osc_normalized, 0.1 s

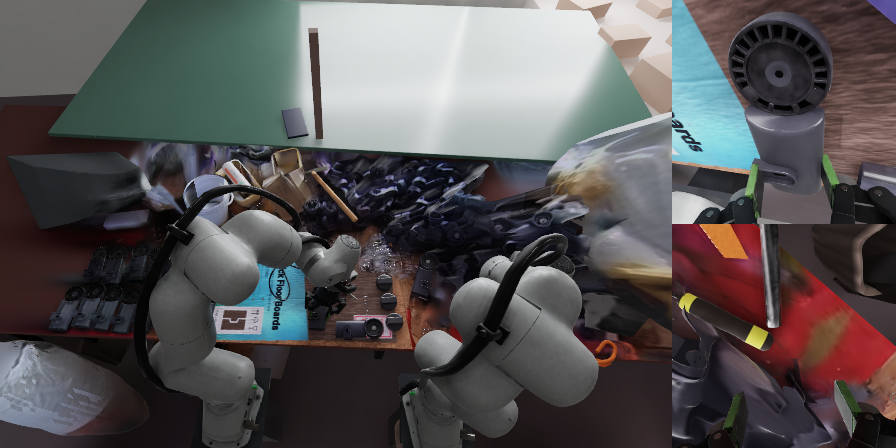R 260 -554 124, 1 0 -100, -70 72 -1, 81. L 251 59 41, -35 29 -89, -3 -95 -30, 55. Camera -175 -25 1260, 55 3 -83, 4 -100 -1

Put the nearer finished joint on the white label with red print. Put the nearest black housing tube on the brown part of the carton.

[-0.094, -0.103, -0.062, 0.001, -0.002, -0.036, -0.83, 0.000, 0.000, 0.000, 0.000, 0.000, 0.000, 0.65]
